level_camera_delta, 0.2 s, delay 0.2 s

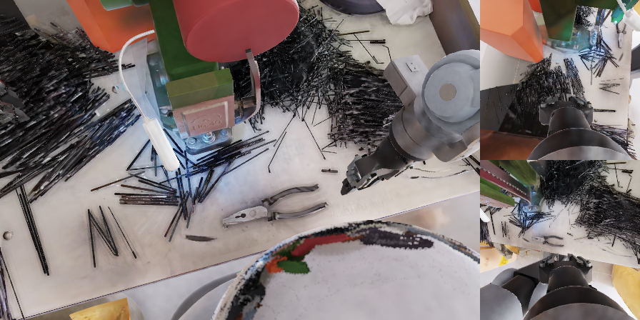R 181 829 180, -26 95 -18, 90 31 31, 30. L -367 834 315, 16 98 8, 42 1 -91, 24. Camera 943, 0 96 27, 100 0 0

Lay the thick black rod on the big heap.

done
